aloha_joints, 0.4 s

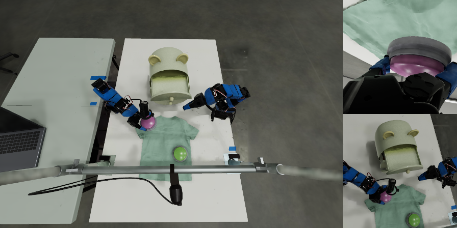R joints -12 -30 8 63 -141, -61 -87 190, -21 74 -64, -71 33 62, 5. L joints 37 -16 18 46 109, -156 106 127, -41 -54 -74, 89 -42 -19, 77. Camera -275 -21 671, 33 1 -94, 6 -100 1
[0.645, -0.278, 0.311, 0.809, 1.910, 0.67, -0.213, -0.530, 0.141, 1.092, -2.456, 0.05]

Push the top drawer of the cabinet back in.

[0.611, -0.105, 0.490, 0.451, 1.913, 0.40, -0.103, -0.378, -0.091, 1.166, -2.528, 0.00]
